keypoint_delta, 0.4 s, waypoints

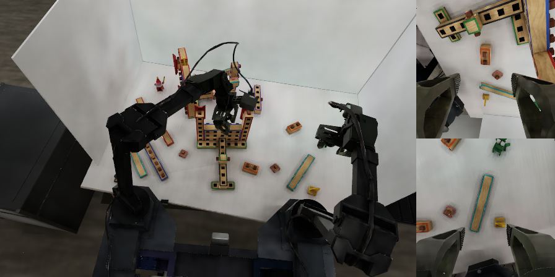R 417 743 389, 7 98 18, 92 1 -40, 53. L 85 763 491, 24 94 -24, 35 15 92, 61. Camera 996, 1 87 50, 100 -1 0

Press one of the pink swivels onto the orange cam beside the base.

R500500500496500502504500498 L317474545559471472550470476
